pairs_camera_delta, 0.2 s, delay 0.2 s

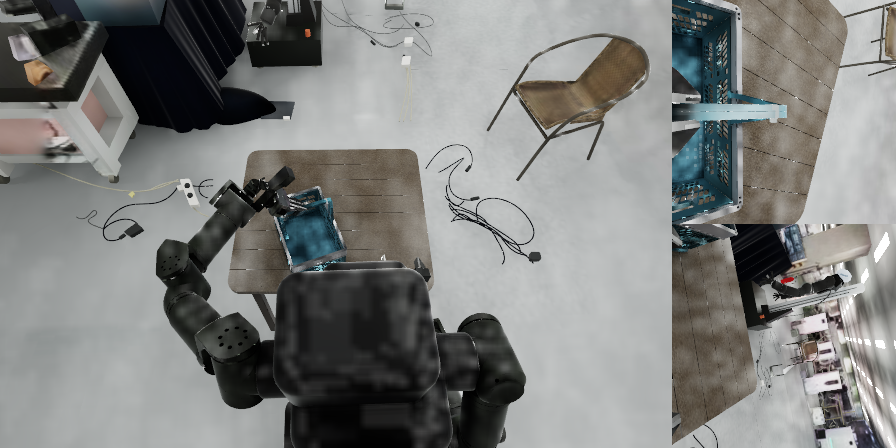R 203 99 1296, -7 -79 60, 98 7 20, 107. L -118 -52 1332, 67 18 72, 34 78 -52, 12. Camera 1356, -2 -53 -85

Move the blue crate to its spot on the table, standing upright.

L: position x=+2 y=-2 z=+5 rotation rx=+0.6 ry=+0.4 rz=+0.0 grip=-12
